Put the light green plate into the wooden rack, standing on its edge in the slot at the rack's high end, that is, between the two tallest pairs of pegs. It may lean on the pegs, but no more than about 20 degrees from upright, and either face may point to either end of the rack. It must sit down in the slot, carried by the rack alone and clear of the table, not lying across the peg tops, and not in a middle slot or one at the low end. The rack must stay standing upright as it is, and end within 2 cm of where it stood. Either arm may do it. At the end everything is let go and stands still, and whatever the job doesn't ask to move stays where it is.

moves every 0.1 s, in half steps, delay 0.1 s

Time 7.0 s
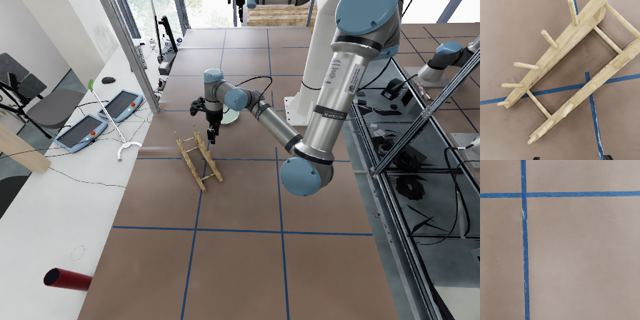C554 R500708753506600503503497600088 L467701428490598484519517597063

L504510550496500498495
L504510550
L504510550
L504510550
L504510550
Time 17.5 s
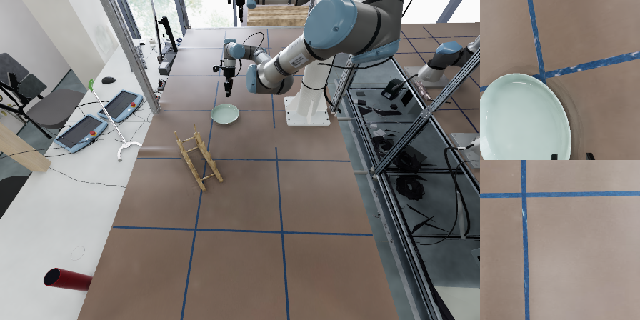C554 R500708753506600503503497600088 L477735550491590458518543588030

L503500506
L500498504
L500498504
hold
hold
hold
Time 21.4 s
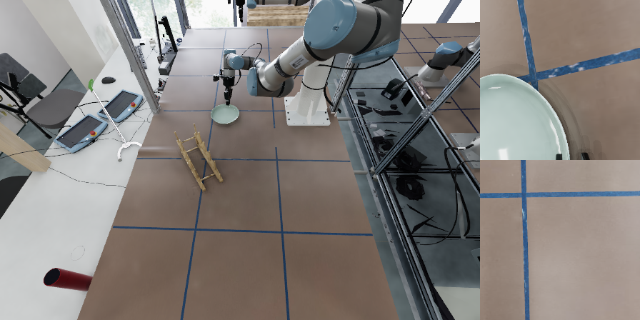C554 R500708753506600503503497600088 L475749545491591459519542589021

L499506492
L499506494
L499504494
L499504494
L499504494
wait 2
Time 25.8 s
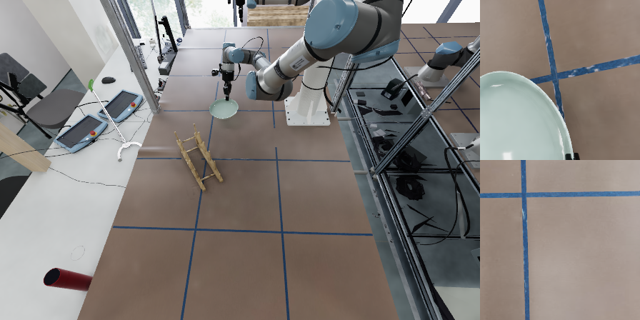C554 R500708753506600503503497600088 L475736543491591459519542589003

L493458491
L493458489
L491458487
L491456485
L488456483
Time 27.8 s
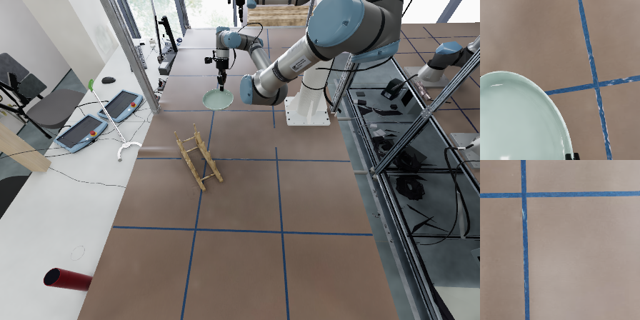C554 R500708753506600503503497600088 L468711534491591459519542589003

L481464472
L481464472
L481464470
L479462470
L482466473
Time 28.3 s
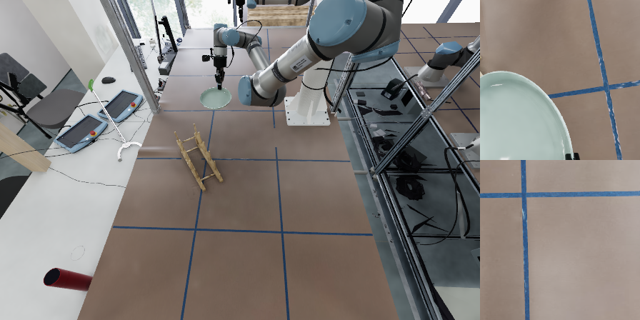C554 R500708753506600503503497600088 L466706530491591459519542589003

L482468473502500500497
L482468473504498500497
L479468472506498501497
L477466470506496501497
L477466470508496501497
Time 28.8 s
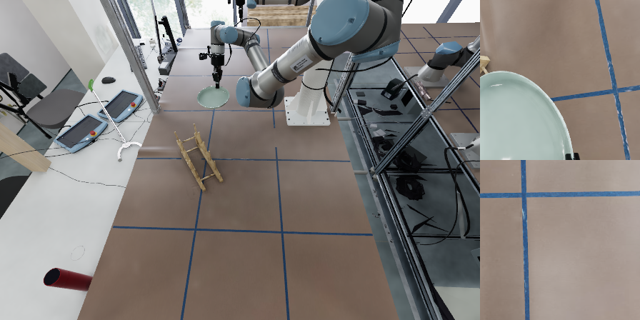C554 R500708753506600503503497600088 L463701526491591460518541590003

L477466468508496501497
L477466468508496501497
L479470472508498501497
L479470472508496501497
L479470472510496503497
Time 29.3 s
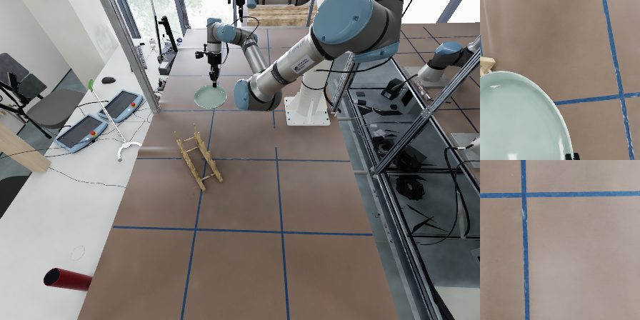C554 R500708753506600503503497600088 L460696522492593464516537591003

L477468472512494503497
L477468470514494503497
L475466472516494503497
L475466470516494503497
L475466470516494503497
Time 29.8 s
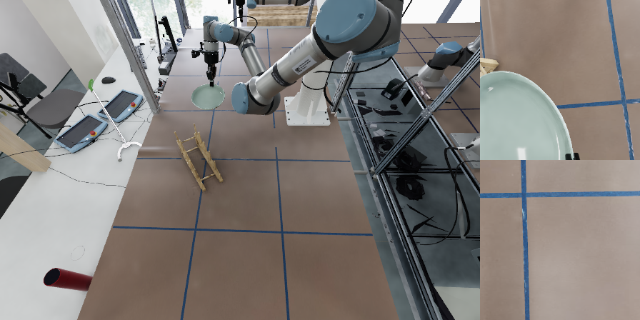C554 R500708753506600503503497600088 L457691518492595470513531594003

L475468470518492502497
L475468470518492504497
L475468470518492504497
L475468470518492504497
L475468468520492504497
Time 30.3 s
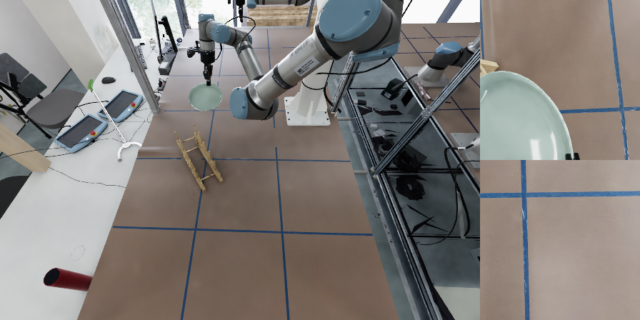C554 R500708753506600503503497600088 L453686514491597479509522597003

L475468468520492504497
L482474475516494503497
L482476473516494503497
L482476473516494503497
L479474470516492503497
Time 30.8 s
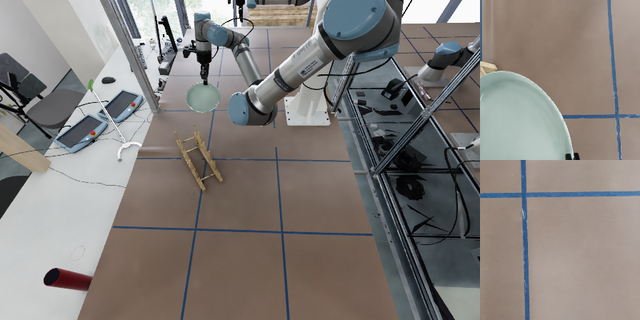C554 R500708753506600503503497600088 L450682510490599487505513599003

L477472468518492504497
L475472468518492504497
L475472468518492504497
L475472466520492504497
L477474466520492504497
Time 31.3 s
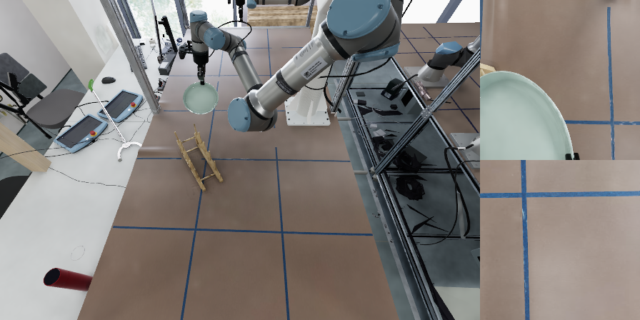C554 R500708753506600503503497600088 L447679505489599496501504600003

L477474464520492504497
L477474464520492502497
L477474464520492502497
L477474464518492502497
L477476464520492504497
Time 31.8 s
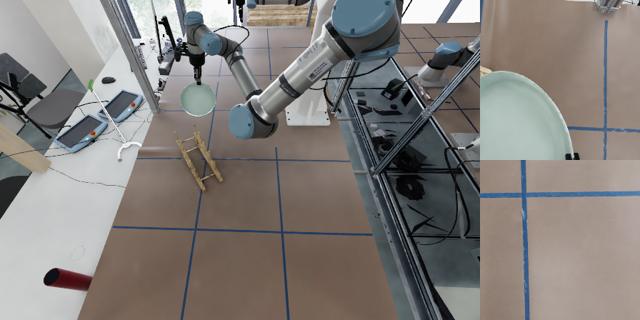C554 R500708753506600503503497600088 L444675500487599506497493600003

L477476464520492504497
L477476462520492504497
L477476462520492504497
L477476462520490504497
L481478466518492504497
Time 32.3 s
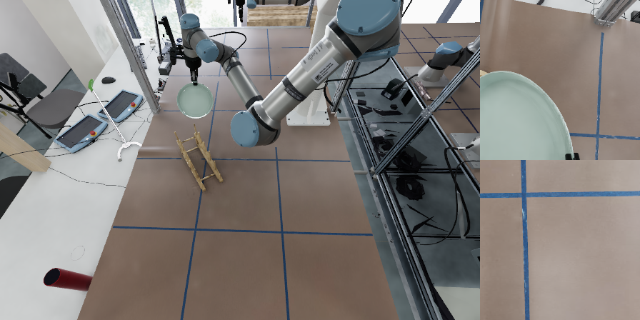C554 R500708753506600503503497600088 L440672495485598516493483598003

L481480466518492502497
L481482466518492502497
L483482465518492502497
L483484467518492502497
L485484469516494503497
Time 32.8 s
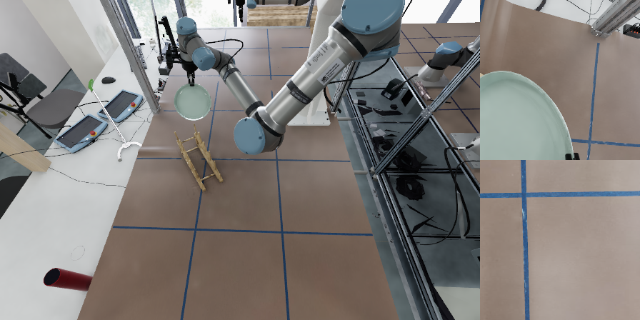C554 R500708753506600503503497600088 L437669490483595524489473596003

L486486473514494503497
L488488475514494503497
L488488477512494503497
L490492483510496503497
L490492483508496503497
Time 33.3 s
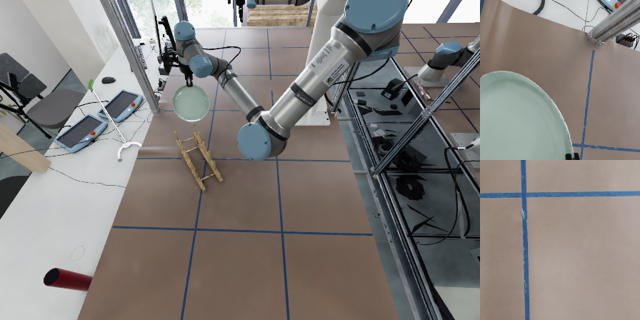C554 R500708753506600503503497600088 L435667486481593531486466593003

L493494485508498501497
L493494485508496501497
L493494485508496501497
L493496485506496501497
L493496485506498501497
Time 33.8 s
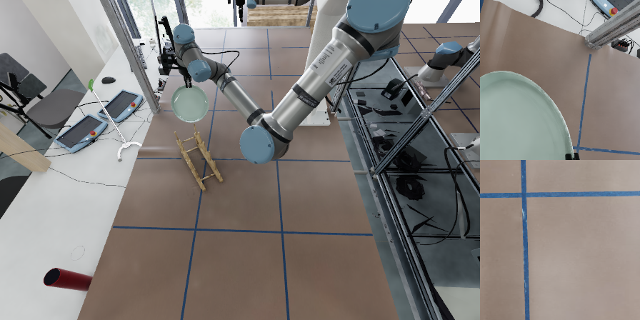C554 R500708753506600503503497600088 L434666484480592534485462591003

L493496487506498501497
L493496487
L495496488
L495498490504498502497
L495498490
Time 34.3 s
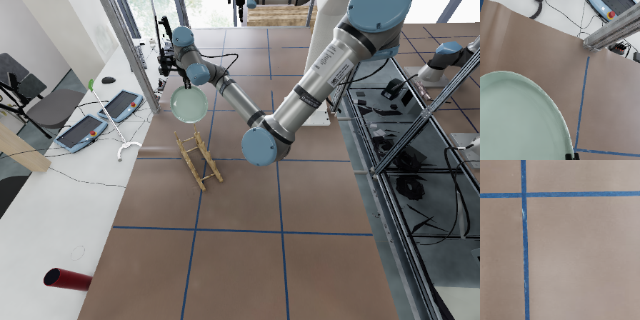C554 R500708753506600503503497600088 L433666483479591537484460590003

L495498490504498502497
L495498490
L495498490504498500497
L495496490504498500497
L495496490504498500497
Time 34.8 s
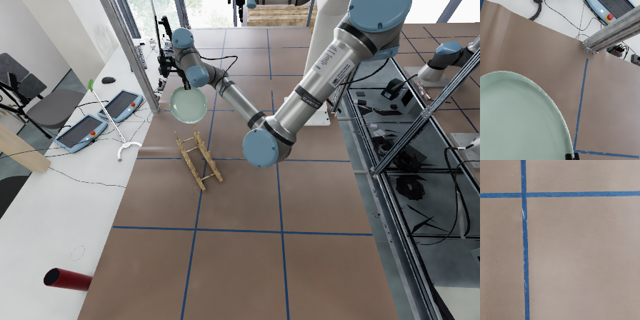C554 R500708753506600503503497600088 L433665482478590538484458589003

L495496490504498502497
L495498490504498502497
L497498492
L497498494
L497500494
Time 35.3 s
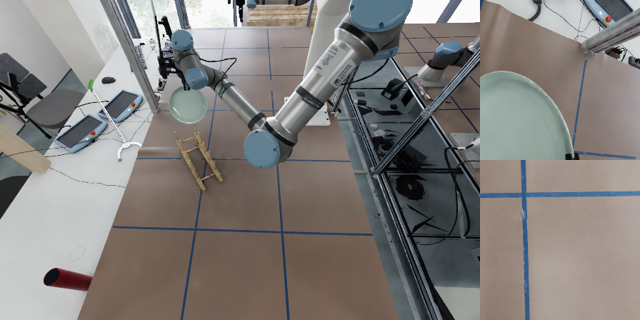C554 R500708753506600503503497600088 L432665481478589540483456588003

L500500496
hold
hold
hold
hold
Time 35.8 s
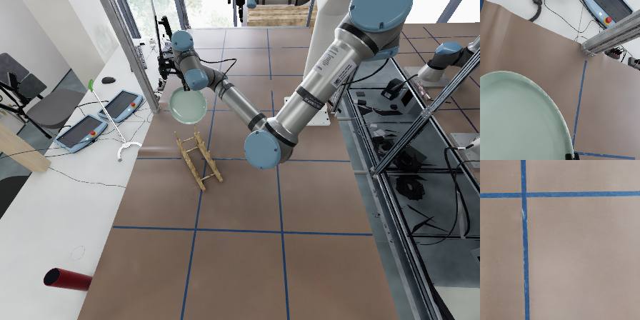C554 R500708753506600503503497600088 L432665480478589540483456588003

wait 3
L495496490506496501497
L490494479512494501497
L485492469518492502497
L485494467518492500497
L483494463520490502497
L483494461522490502497
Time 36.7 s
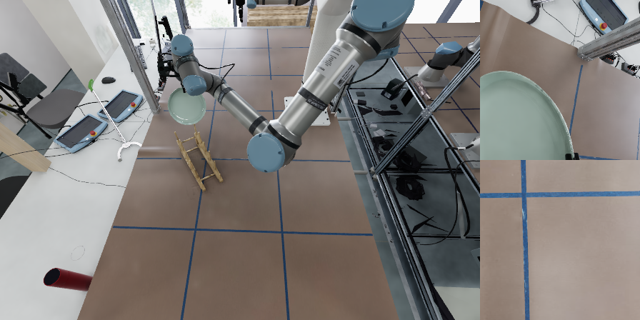C554 R500708753506600503503497600088 L431664477475585546481450584003

L482494459524490502497
L482494457524488502497
L484496459522490502497
L486498457524488502497
L486498457524488502497
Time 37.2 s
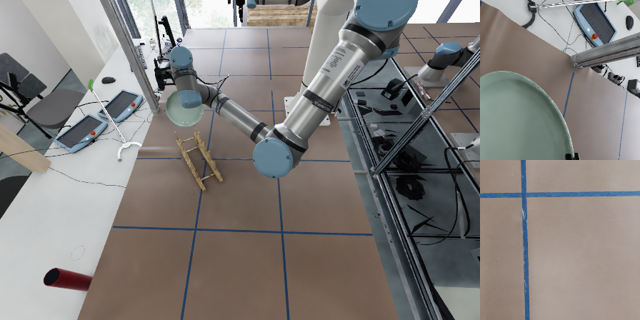C554 R500708753506600503503497600088 L428663471471579554477439576003

L486500455526488502497
L486500453528488502497
L487500461522490502497
L489504461522488502497
L488506459524488502497
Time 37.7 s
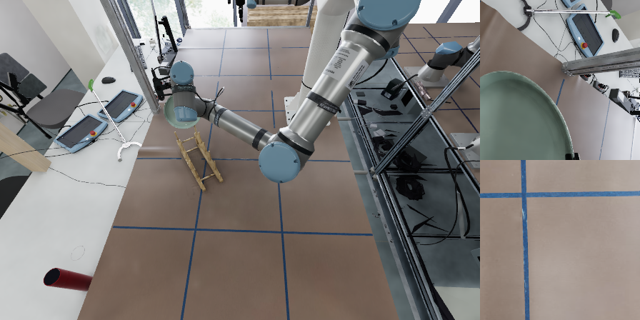C554 R500708753506600503503497600088 L426662465467571562474430566003

L488508457526486502497
L488510455528486502497
L491508465522490500497
L491516469518492500497
L494526472514492501497
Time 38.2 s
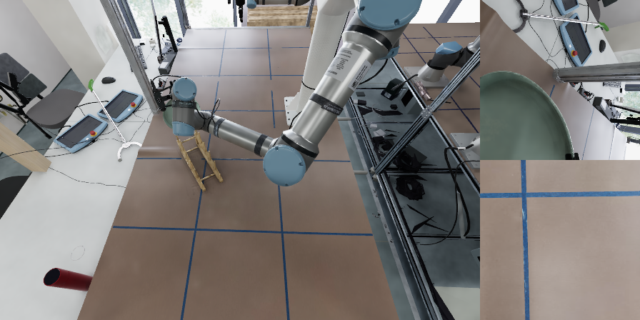C554 R500708753506600503503497600088 L425663459462562569471422555003

L494534474512494501497
L496540474512494501497
L498542478512494501497
L501546484510496501497
L501548488506496501497
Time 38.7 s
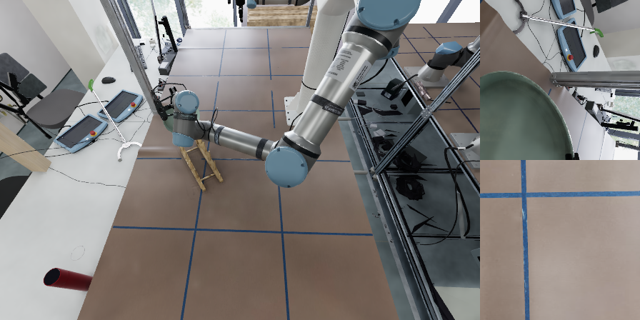C554 R500708753506600503503497600088 L424668455459557571470418548003

L501552492
L504554496
L504550496
L504548498
L504546498
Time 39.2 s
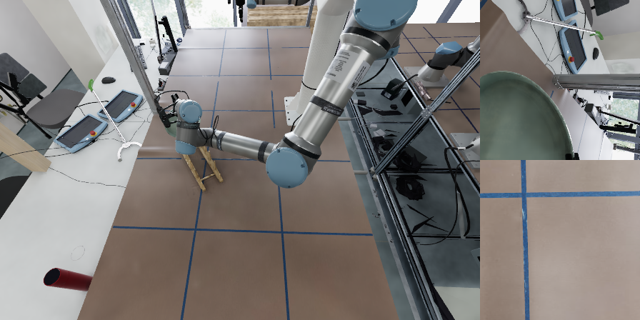C554 R500708753506600503503497600088 L424674454458556572470417547003

L502544498
L502542498
L502536500
L502534500
L504532500
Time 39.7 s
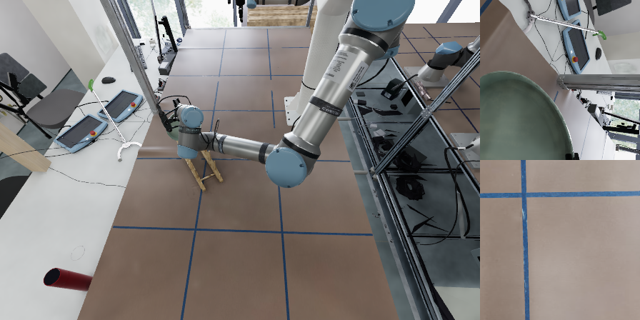C554 R500708753506600503503497600088 L424680454458556571470417547003

L504530500
L504528500
L502528500
L502524500
L502522500
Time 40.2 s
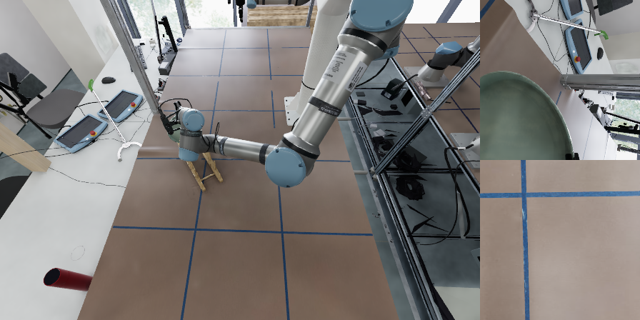C554 R500708753506600503503497600088 L424683454458556571470417547003

L502520500
L502518500
L502518502
L502516502
L502516502
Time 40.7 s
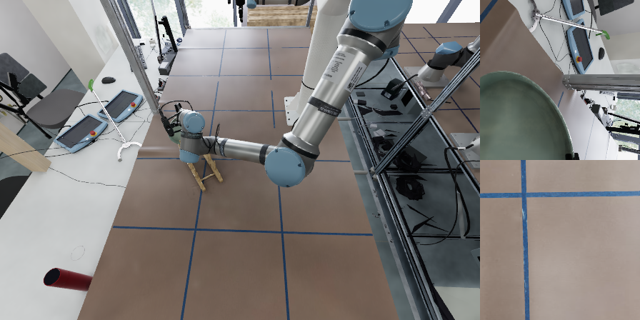C554 R500708753506600503503497600088 L424685453458556571470417547003

L502514502
L502514502
L502514502
L502514502
L500512502
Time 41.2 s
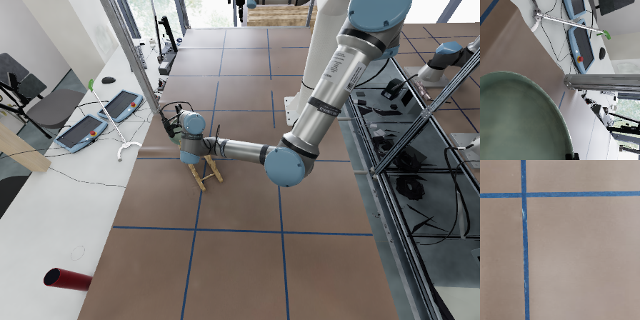C554 R500708753506600503503497600088 L424687453458556571469417547003

L500512502
L500512502
L502512502
L502512504
L502512504
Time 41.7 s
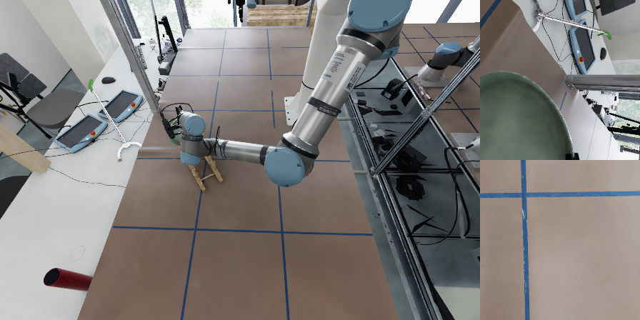C554 R500708753506600503503497600088 L424688453458556571469417547003

L502510504
L500508504
L500506504
L500504504
L500502504
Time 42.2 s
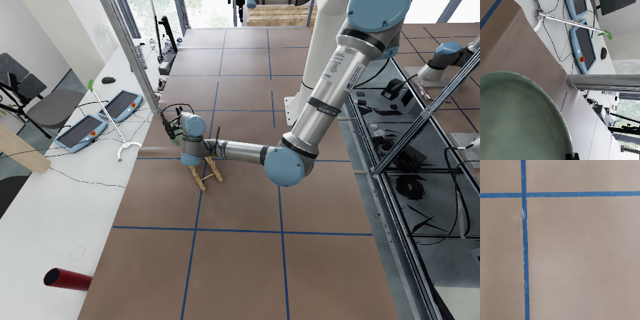C554 R500708753506600503503497600088 L425689453458556571469417547003

hold
hold
hold
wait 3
L500500500500500498526
L500500500500500498526
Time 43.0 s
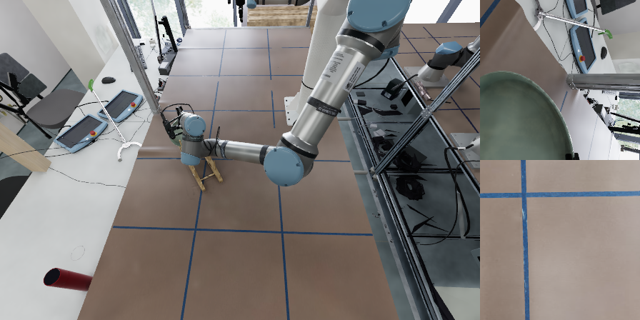C554 R500708753506600503503497600088 L425690453458556571469417547003

L500500500500500500526
L500500498500500500526
L498500498500500500517
hold
hold
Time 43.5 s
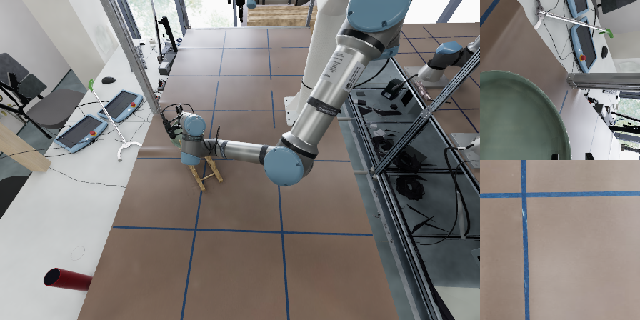C554 R500708753506600503503497600088 L425690453458556571469417547029

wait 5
L505492492
L511486483
L516480475
L519476468
L519478468
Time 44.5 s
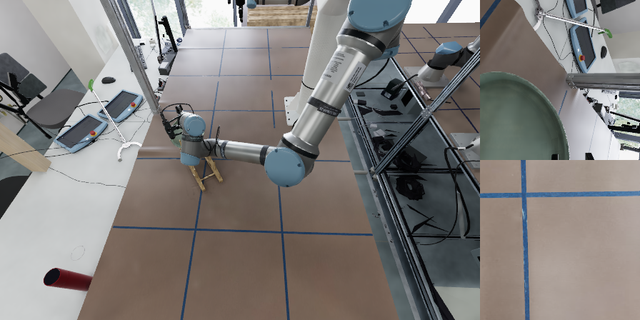C554 R500708753506600503503497600088 L426688452458556572469417547029

L519474468500500500540
L519472468500500500540
L519470468500500500540
L519468468500500500540
L519468468500500500540
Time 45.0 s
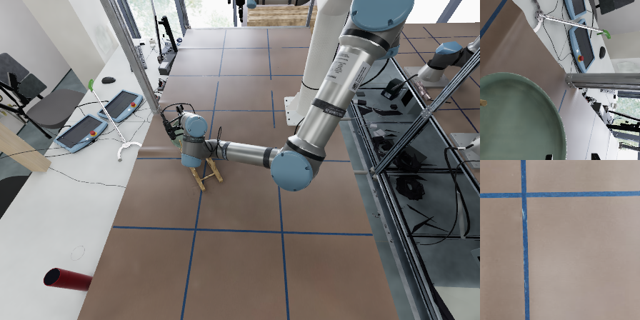C554 R500708753506600503503497600088 L428683447458556572470417547056

L519468468500500500532
L517468468500500500519
L517466468500500500519
L516464471500500500512
L516462473
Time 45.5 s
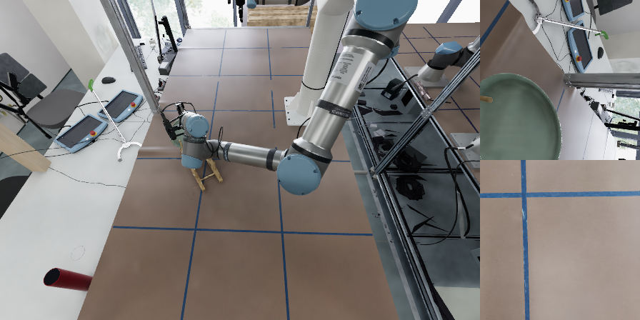C554 R500708753506600503503497600088 L431678443458556572470417547088

L516462473
L516460475
L514466477
L511474483
L507484487
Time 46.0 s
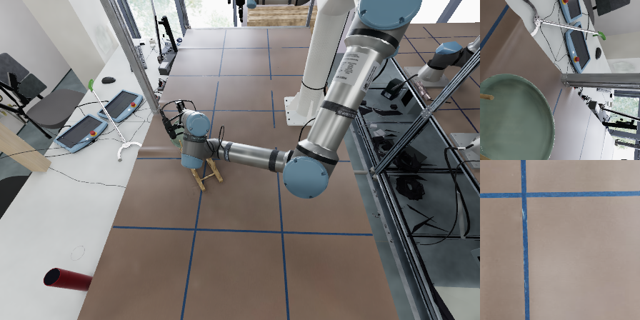C554 R500708753506600503503497600088 L433672439458555572470417547088

L505492492
L504498496
hold
hold
hold
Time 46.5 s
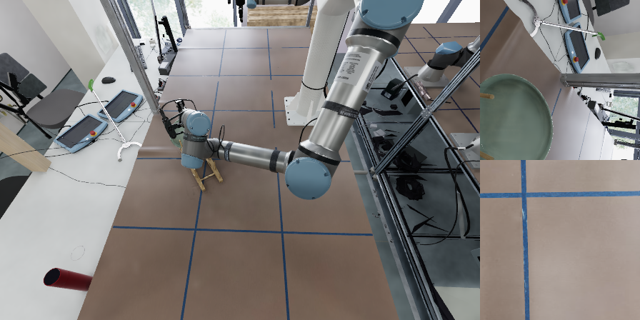C554 R500708753506600503503497600088 L433671438458556572470417547088

hold
hold
hold
hold
hold
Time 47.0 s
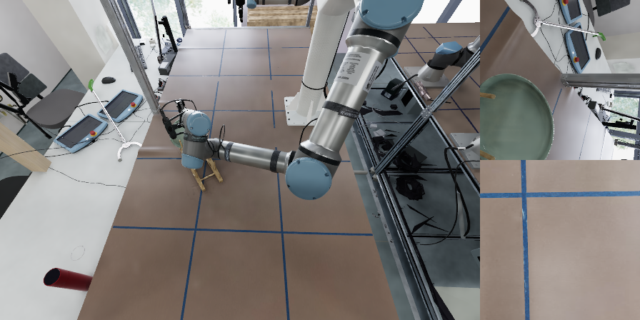C554 R500708753506600503503497600088 L434671438458556572470417547088

hold
hold
hold
hold
hold
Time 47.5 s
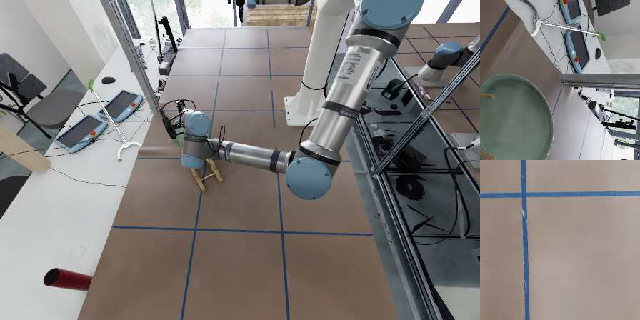C554 R500708753506600503503497600088 L434671438458556572470417547088

done
